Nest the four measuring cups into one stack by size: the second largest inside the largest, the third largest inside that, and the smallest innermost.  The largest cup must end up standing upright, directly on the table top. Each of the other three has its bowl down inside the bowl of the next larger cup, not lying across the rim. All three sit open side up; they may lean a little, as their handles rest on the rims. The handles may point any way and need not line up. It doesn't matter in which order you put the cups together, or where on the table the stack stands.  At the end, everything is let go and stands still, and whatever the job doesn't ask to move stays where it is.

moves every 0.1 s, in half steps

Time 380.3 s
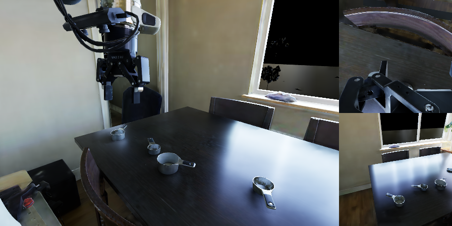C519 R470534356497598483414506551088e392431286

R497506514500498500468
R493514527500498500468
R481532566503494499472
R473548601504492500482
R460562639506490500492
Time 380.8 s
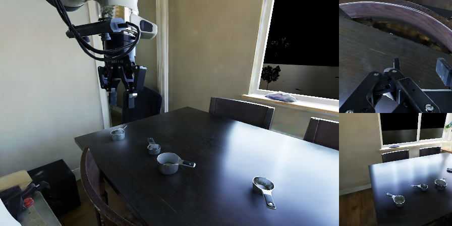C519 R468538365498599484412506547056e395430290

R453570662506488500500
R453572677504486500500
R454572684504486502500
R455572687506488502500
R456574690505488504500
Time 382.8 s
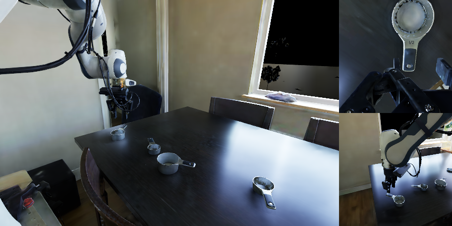C519 R433590479498600500401498511056e427464376

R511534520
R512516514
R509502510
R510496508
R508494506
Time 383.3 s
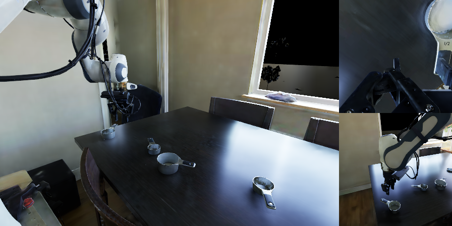C519 R433594481498600500401498511056e428468378

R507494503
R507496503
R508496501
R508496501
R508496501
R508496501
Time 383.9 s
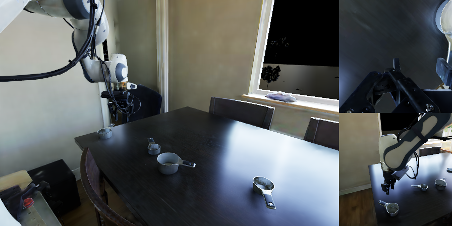C519 R434594481498600500401498511056e428468378

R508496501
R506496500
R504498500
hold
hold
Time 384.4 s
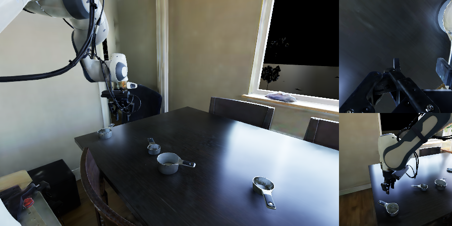C519 R434593481500600500401500511056e427468378

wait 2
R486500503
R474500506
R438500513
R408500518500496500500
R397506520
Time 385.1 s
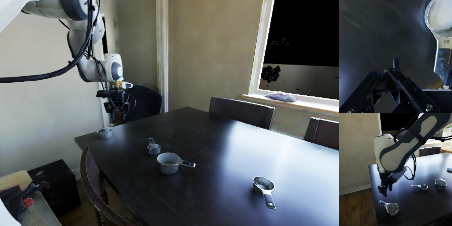C519 R426593483500600500401500511056e424469379

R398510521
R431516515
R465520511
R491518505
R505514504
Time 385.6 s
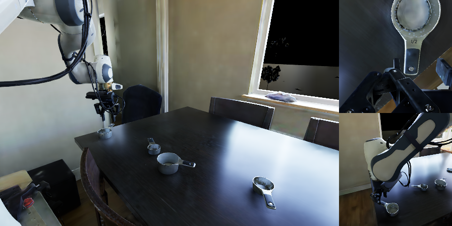C519 R414596485501600499400501509056e419471381

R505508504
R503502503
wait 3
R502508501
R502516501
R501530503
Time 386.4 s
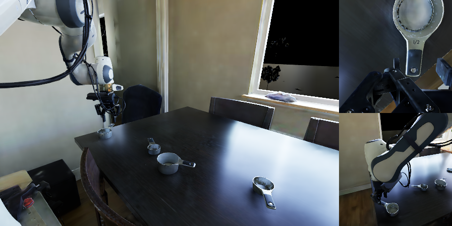C519 R415598485501600499400501510056e419473382

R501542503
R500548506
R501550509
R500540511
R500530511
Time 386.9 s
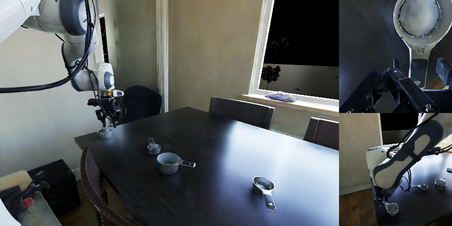C519 R415605484500600498400500510056e420477384

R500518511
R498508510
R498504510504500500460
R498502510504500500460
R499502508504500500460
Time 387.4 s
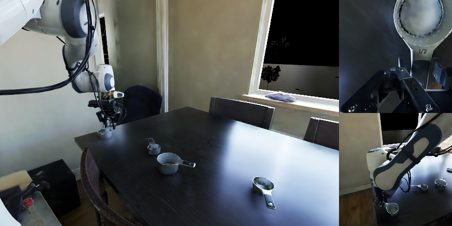C519 R415607484500600498400500510037e420478384

R499502508504500500460
R497504507504500500469
R497504507504500500474
R497504507504500500474
R497504507504500500474
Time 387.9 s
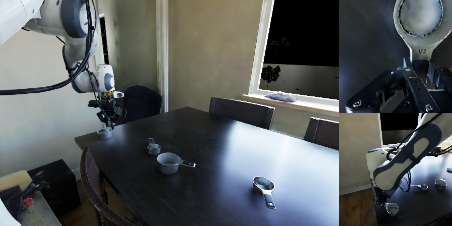C519 R415607485500600498400500510027e420478384

R497504507
R498504506
R499504502
hold
hold
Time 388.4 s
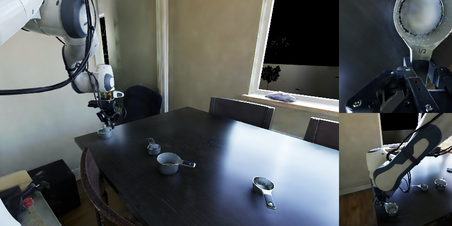C519 R415607486500600500400500510027e420478384

hold
R501504498
R501502498
R499502497
R499502497
R499502497
R499502497
R499502497
R500502496
R500502496
R500502496
R500502496
R500502496
R500486496
R500470496
R508432490
R516394483
R544364456
R571346428499500502490
R601370390
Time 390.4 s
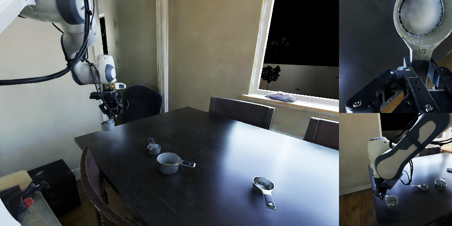C519 R422593486502600504401502511027e422469379

R619400363498498504490
R625436350
R622460347502496505490
R616472349504496506490
R614474355504496506490
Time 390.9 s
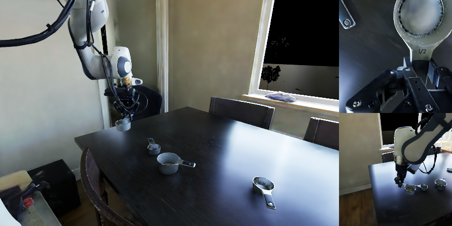C519 R449586464503600505401502512027e431453366

R614472359505496504490
R615470363505496504490
R615468368507496505490
R618470371507496503490
R619470374507494503490
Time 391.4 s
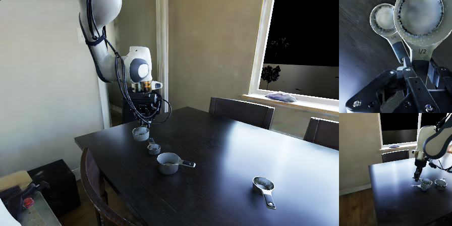C519 R474586441502600508401501512027e439446354

R618472376507494503490
R613474382506494502490
R611476388508496501490
R589486409507496503490
R569498427506496502490
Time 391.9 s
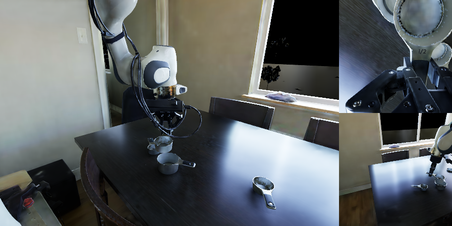C519 R499586420503599511401501513027e446443345

R535510456506494502490
R512518481506494502490
R496520498505494504490
R491518505503496503490
R494506508503496503490
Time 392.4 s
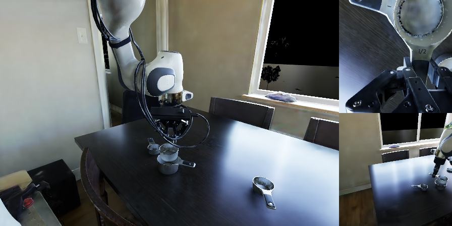C519 R502591415503599511401501512027e449445343

R496498509
R498490510
R498488510
R498488510
R498488510
R498488510
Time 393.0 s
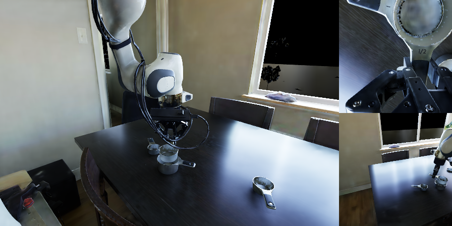C519 R502591415502599512401501511027e449445344

R499488508
R500490506
R502490501
R503492499
R501492498
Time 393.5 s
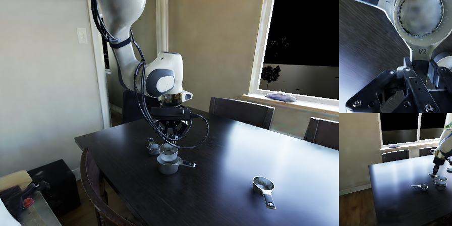C519 R502591416502599513401501510027e449445344

R501492498
R501494498
R501494498
R501494498
R501494498
R501494498
R501494498
R499494497
R499496497
R497496497
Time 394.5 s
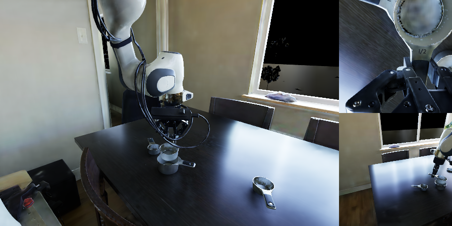C519 R502590416502599513401501510027e450445344

R497496497
R497496497
R497496497
R498500495
R499502493
R500510494
R502520496
R500536500
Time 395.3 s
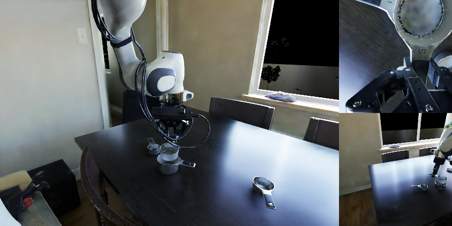C519 R502590416502599513401500510027e450445344

R499554502
R501568507
R506576511
R509570515
R511560515
